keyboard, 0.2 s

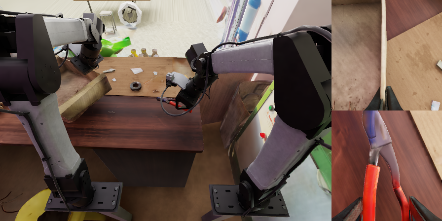R 54 484 419, -39 91 16, 44 3 90, 45. L -336 424 551, -53 79 32, 50 -1 87, 3. Camera 543, -1 79 62, 100 1 0

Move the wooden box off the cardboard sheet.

R> a2 f5 s20 k1 x45 L> a9 f1 w6 e3 x3
